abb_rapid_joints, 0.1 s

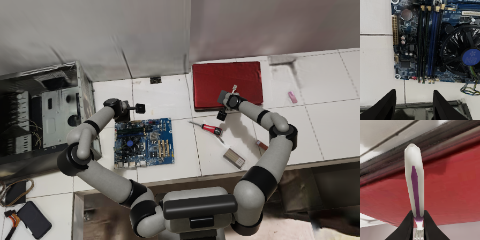R joints -66 38 -86 -72 -49 -5 -45, 545 -256 119, 41 -26 -87, 52 86 -1, 10. L joints 40 149 48 -112 53 21 -52, 466 281 171, 0 0 -100, -100 -3 0, 35. Camera -33 45 1291, 38 -2 -92, -9 -100 -1
T_ROB_R: MoveAbsJ [-65.9,37.8,-86.0,-72.1,-48.8,-4.8,-45.3], vmax, fine, tool0;
T_ROB_R: g_MoveTo 9.8;
T_ROB_L: MoveAbsJ [39.6,149.4,48.2,-112.1,53.1,20.5,-51.7], vmax, fine, tool0;
T_ROB_L: g_MoveTo 35.3;

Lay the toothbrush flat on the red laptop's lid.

T_ROB_R: MoveAbsJ [-63.8,34.6,-82.2,-64.0,-50.3,-9.4,-43.7], vmax, fine, tool0;
T_ROB_R: g_MoveTo 0.0;
T_ROB_L: g_MoveTo 36.3;
